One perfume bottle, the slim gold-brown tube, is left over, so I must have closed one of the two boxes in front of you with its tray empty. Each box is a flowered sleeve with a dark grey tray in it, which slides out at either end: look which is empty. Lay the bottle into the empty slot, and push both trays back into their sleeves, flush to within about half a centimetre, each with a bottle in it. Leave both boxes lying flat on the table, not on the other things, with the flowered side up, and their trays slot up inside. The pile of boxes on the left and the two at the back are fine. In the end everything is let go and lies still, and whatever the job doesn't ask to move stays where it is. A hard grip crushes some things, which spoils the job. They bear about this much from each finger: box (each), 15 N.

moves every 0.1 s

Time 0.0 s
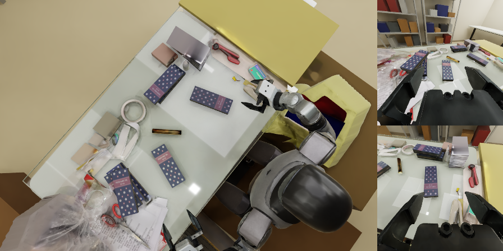C582 R552752314427561531543504590082e613736275 L490732209452525584586492551082e549740182

R494511496497499494500
R488521492494498487500
R485531489492497482500
R487535487491497479500
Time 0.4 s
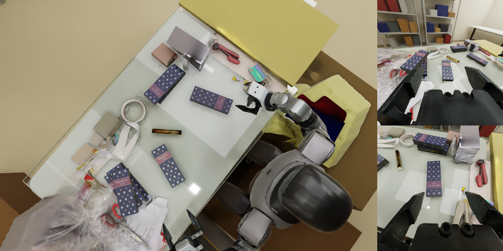C582 R547758312435571526541504591082e606737280 L490732209452525584586492551082e549740182

R489534488491498480500
R489529486491497483500
R491524484490496487500
R494514489494497492500
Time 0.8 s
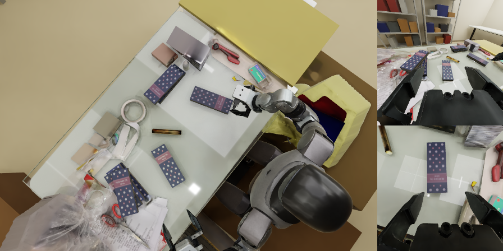C582 R544767309449584519540504592082e600735287 L490732209452525584586492551082e549740182

R495511492496498493500
R495509493497498494500
R494509494496498495500
R495508494496498496500
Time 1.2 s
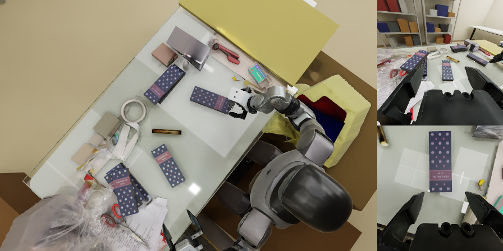C582 R543771307456588515539504592082e597735289 L490732209452525584586492551082e549740182

R494506496497499496500
R494506495497499496500
R494506494497498496500
R495504495498498497500e498493509
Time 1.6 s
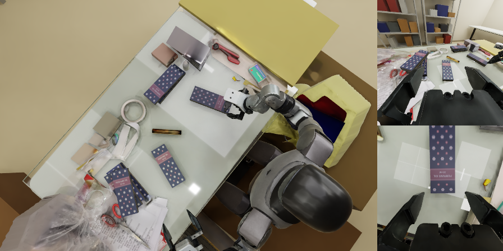C582 R542774306461591513539504592082e594734291 L490732209452525584586492551082e549740182

R496501497e500493508
R496499497
R495498498
R496497499
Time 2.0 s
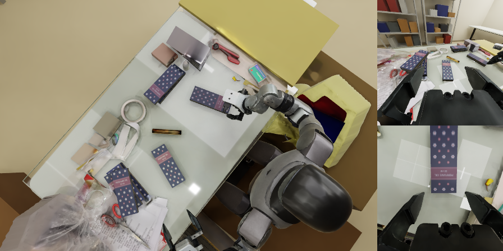C582 R541774306462592512538503592082e594733292 L490732209452525584586492551082e549740182

R496496500
R498497500
R499498500
hold
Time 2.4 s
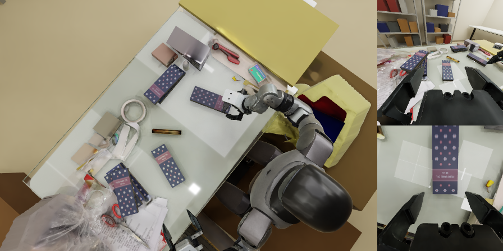C582 R541774305461591511538505593082e594733292 L490732209452525584586492551082e549740182

hold
hold
hold
R494512503500501500495
R489525506500502500495
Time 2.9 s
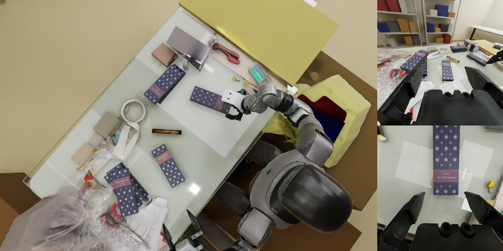C582 R539775305460591511538506592079e594733293 L490732209452525584586492551082e549740182

R489529509501502500494 L504504505499503494500
R492525508501501499494 L509509511499505488500e503489484
R495514504501500500494 L512512515498507483500e501486481
R498507502501500499494 L514511518499509482500
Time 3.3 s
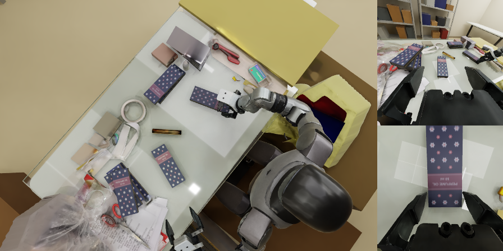C582 R537782307461591512539505592071e592732293 L493735212461533586586481546082e549737178

R499503500501500500494 L513511518499509483500
R501502500501500500494e502497503 L514513516498508482500
R500501501501500500494e502496503 L515513516498508482500
R500501499500500500494 L514512516498508482500
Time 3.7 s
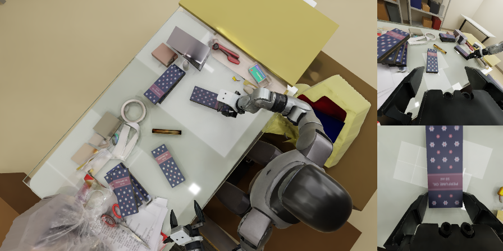C582 R537783308461591512539504592063e593731294 L497740218477541588585463539082e545735175

R499501499500500500494 L514512515498508482500e487492493
R500500500500500500494 L514512515498508482500e486492494
R504493491500494500495 L514512515498507481500
R507486481500487500495 L514512515498507481500
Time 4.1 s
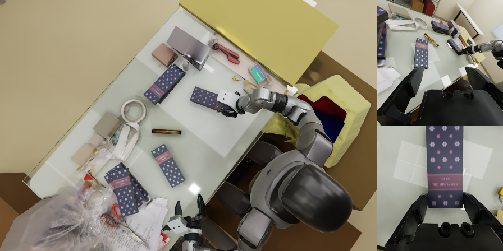C582 R537782306461591511536504593061e594731294 L502744224495546589579447532082e540733174

R509488472500480500507 L513512515498508482500
R509493469500478500500 L513513514498508481500
R510498466500477500500 L513512514498507481500
R510499468500477501500 L514512514497507482500
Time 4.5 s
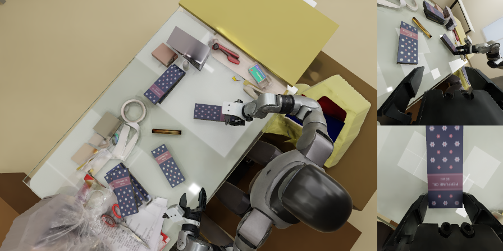C582 R542779296460591500511505599061e598728296 L506748229514547587568432526082e534734176

R509499470500477501500 L514512514497507482500
R509500472500477501500 L513512513497508482500e484497505
R508500473500476501500 L513512513498508481500e483496505
R508500475501476501500 L514511514498508481500
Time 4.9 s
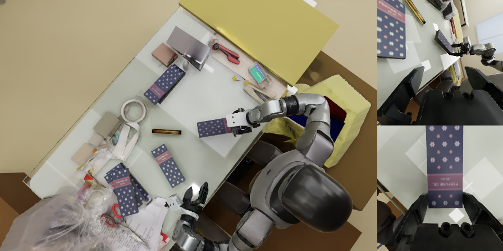C582 R545779287461591489483505598061e601724298 L511752234532545583554419523082e528733179

R507500477501476501500 L514511516499508482500
R507501479500477500500 L514512515498508482500
R506501482500477500500 L514514515498508482500
R506501483500477500500 L514514515498508482500
